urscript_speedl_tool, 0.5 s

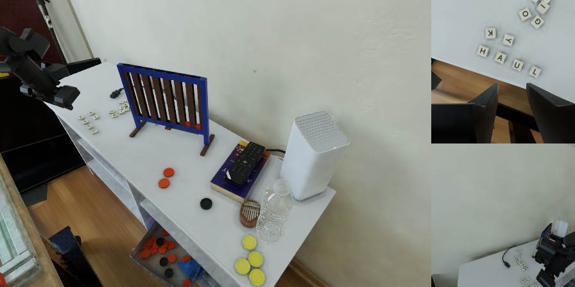R -493 458 650, 13 95 28, 92 -1 -39, 32. Camera 567, -1 70 72, 100 1 0

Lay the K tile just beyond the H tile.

halt
